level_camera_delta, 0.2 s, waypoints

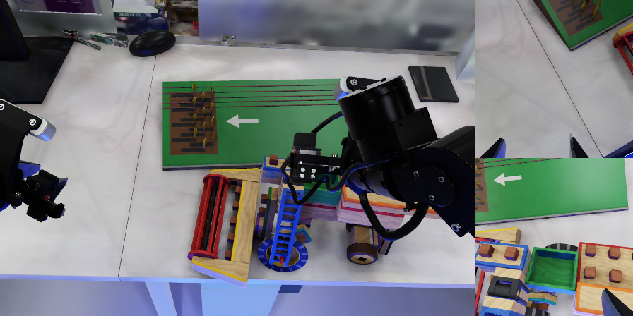R 164 464 324, -7 78 62, 100 10 -1, 87. L -239 500 309, 30 72 63, 89 1 -45, 44. Camera 700, 4 82 57, 100 -5 0

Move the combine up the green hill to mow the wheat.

R505492498518533523501 L504497501501502499501
